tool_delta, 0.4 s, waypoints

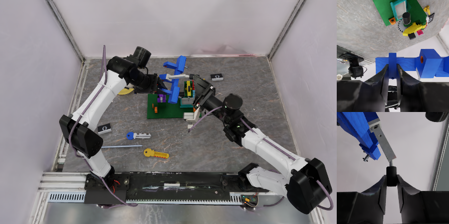R 84 629 481, -73 -3 68, -22 -93 -28, 20. L -44 701 485, 40 89 23, 22 -33 92, 12. Camera 962, -3 88 48, 100 3 0

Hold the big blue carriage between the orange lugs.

R504496508501499500480 L500500500499500501488
